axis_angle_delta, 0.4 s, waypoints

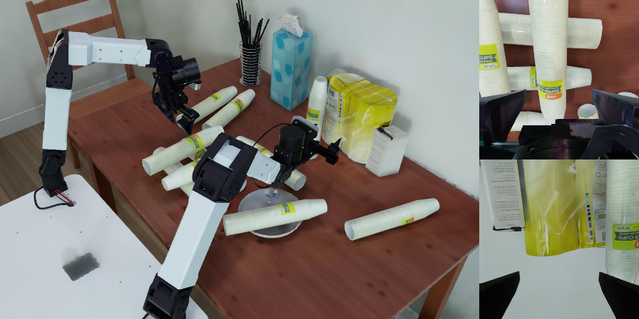R 620 -159 183, 99 15 -7, -15 98 9, 80. L 351 162 153, 16 -1 -99, -3 100 -1, 82. Camera -237 -854 988, 48 60 -64, 78 -62 0

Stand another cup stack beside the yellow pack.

right position: 0.0 0.0 0.0; rotation: -0.55 -0.27 0.79 0.1; gripper: 8.0
left position: 0.1 -1.0 -1.1; rotation: 0.03 0.99 0.14 6.3; gripper: 8.2
